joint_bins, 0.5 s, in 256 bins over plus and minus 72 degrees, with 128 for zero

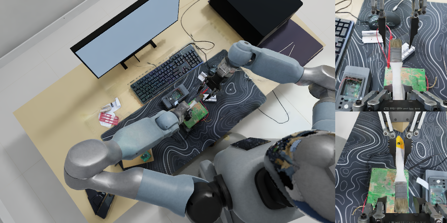R joints -9 50 -33 96 8 -19 -74, 366 1 176, -25 55 -80, 91 41 0, 45. L joints 130 37 -63 -127 -79 16 -9, 335 76 167, 22 -50 -84, -91 -41 0, 17. Camera 165 255 1277, 17 -6 -98, -34 -94 0

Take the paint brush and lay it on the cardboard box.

130 106 125 138 134 136 128 75 88 66 162 125 181 145 175 0
